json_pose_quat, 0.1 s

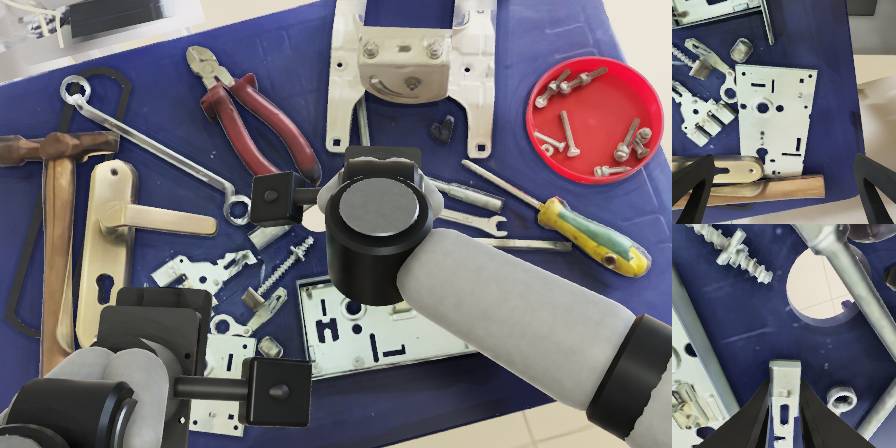R 468 37 14, 0 0 -100, 100 0 0, 18. L 308 186 123, 1 1 -100, -100 -1 -1, 89. Camera 292 30 674, 26 7 -96, 5 -100 -6
{"right": {"position": [0.468, 0.037, 0.014], "rotation": [0.001, -0.707, -0.707, -0.002], "gripper": 0.018}, "left": {"position": [0.308, 0.186, 0.123], "rotation": [0.010, -0.710, 0.704, 0.000], "gripper": 0.089}}

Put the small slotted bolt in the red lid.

{"right": {"position": [0.468, 0.038, 0.014], "rotation": [0.000, -0.707, -0.707, -0.002], "gripper": 0.000}}
